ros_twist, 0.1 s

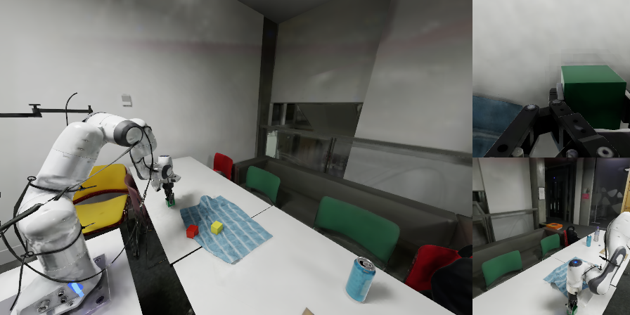R 463 320 49, -1 0 -100, 1 100 0, 50. Camera 158 -706 708, 64 70 -31, 74 -67 3

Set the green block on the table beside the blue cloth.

twist: {linear: {x: 0.001, y: 0.002, z: -0.031}, angular: {x: 0.00, y: 0.00, z: 0.00}}
gripper: {position: 0.010}
